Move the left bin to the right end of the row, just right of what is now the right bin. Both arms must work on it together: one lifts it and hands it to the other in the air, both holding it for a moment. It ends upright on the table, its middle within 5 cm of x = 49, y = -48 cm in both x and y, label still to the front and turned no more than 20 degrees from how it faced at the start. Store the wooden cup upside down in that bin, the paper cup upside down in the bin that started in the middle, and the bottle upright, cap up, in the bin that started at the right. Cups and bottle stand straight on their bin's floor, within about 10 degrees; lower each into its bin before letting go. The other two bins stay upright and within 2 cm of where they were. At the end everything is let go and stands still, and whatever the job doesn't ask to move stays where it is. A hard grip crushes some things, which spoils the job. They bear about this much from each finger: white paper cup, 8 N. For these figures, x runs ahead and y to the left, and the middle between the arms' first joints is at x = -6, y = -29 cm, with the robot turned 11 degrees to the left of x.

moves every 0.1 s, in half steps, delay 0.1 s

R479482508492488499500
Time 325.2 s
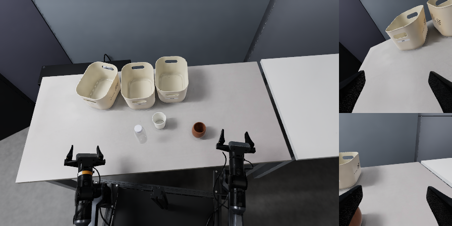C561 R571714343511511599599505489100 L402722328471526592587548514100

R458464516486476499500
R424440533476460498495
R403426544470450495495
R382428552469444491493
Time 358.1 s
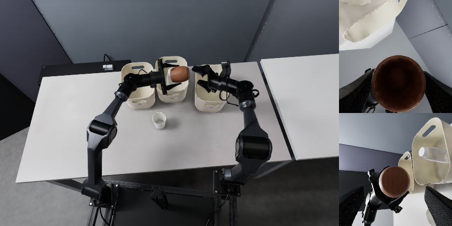C561 R529685400424527559533594499093 L509694406595516526488442580075

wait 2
R481506508
R464510514
R447518527500502502500
R442520534
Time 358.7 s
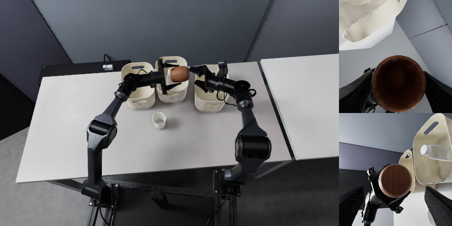C561 R523687401423527558532595499093 L509694407595516526488442580075

R448518537
R456514536
R469508527
R480504522
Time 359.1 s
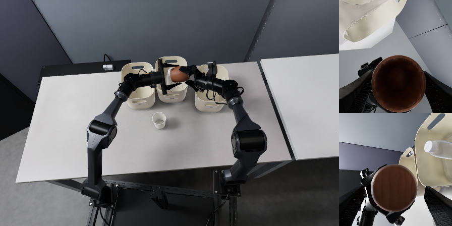C561 R514691405423527558532595498093 L509694407595516526488442580075

R490500517
R497496512
R501496510502504498466
R503496508502502498466
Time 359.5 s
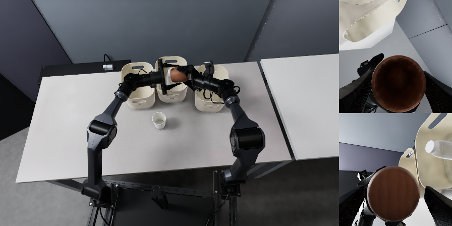C561 R513691406423527558532595498080 L509694407595516526488442580075

R503494508502502498480
R503496506502502498486
R503496506502502498486
R504498504502502500486
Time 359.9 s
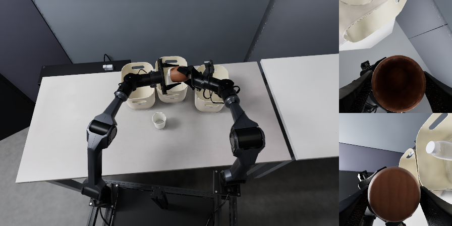C561 R513691406423527558532595498075 L508694407595516526488441580075

R504498504
R504498502
R504498502 L500500500498498500526
R502498502 L500500500498498500526
L500502500498500500517
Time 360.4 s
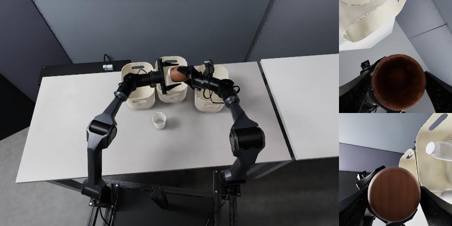C561 R513691407424527560533594499075 L508693407595515526488441580098

L502508500
L502508500
L502508502
L502508502
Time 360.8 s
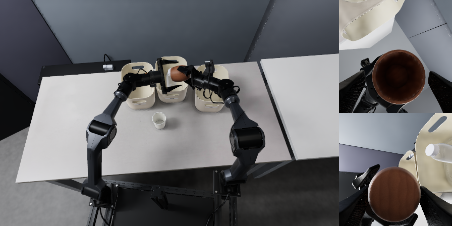C561 R513691407424527560533595499075 L508693407595515526487442580099

L502508500
L500508500
L502508500
L502506500
L500506500
